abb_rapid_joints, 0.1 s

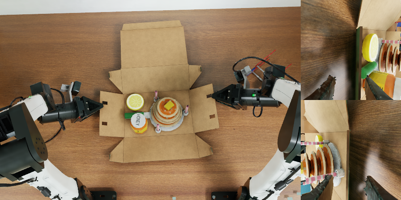R joints -16 112 60 -37 -60 -11, 344 -195 53, 23 83 -50, 4 -53 -85, 35. L joints 22 109 52 -37 59 14, 314 226 44, 31 -80 -51, 2 -53 84, 35. Camera 17 12 867, 36 3 -93, 0 -100 -3
T_ROB_R: MoveAbsJ [-16.0,112.5,59.5,-37.2,-60.3,-10.9], vmax, fine, tool0;
T_ROB_R: g_MoveTo 35.3;
T_ROB_L: MoveAbsJ [22.4,108.8,52.0,-36.6,58.8,14.0], vmax, fine, tool0;
T_ROB_L: g_MoveTo 35.2;

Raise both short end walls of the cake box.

T_ROB_R: MoveAbsJ [-14.2,112.9,57.1,-34.2,-61.1,-8.1], vmax, fine, tool0;
T_ROB_R: g_MoveTo 35.4;
T_ROB_L: MoveAbsJ [20.5,108.6,49.5,-32.5,61.3,9.5], vmax, fine, tool0;
T_ROB_L: g_MoveTo 34.6;
